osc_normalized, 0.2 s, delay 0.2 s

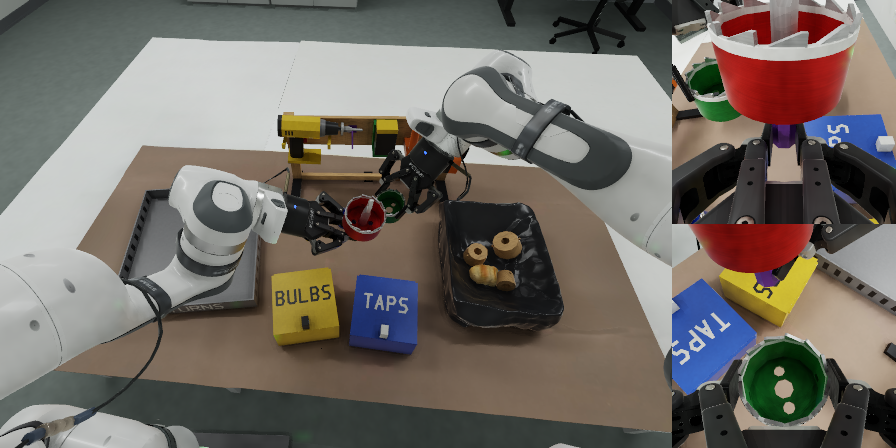R 498 -56 281, -28 51 -82, 74 65 15, 66. L 422 17 276, 13 -87 -48, -98 -4 -18, 22. Camera 17 7 866, 58 7 -81, 10 -100 -1

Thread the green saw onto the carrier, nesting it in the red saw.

[-0.115, -0.051, 0.315, -0.020, -0.015, 0.057, 0.42, 0.000, 0.000, 0.000, 0.000, 0.000, 0.000, 1.00]
